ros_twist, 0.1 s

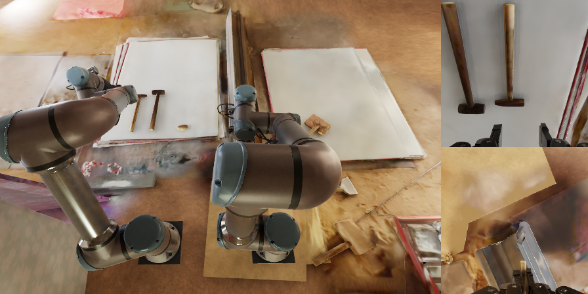R 419 -119 165, -5 0 -100, 42 91 -2, 7. L 712 516 218, 56 0 -83, 0 100 0, 42. Camera -133 -41 1069, 51 2 -86, -1 -100 -2

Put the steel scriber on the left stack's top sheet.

right_twist: {linear: {x: 0.138, y: 0.250, z: -0.010}, angular: {x: 0.01, y: -0.02, z: 0.42}}
right_gripper: {position: 0.000}
left_twist: {linear: {x: 0.000, y: 0.000, z: 0.000}, angular: {x: 0.00, y: 0.00, z: 0.00}}
left_gripper: {position: 0.042}
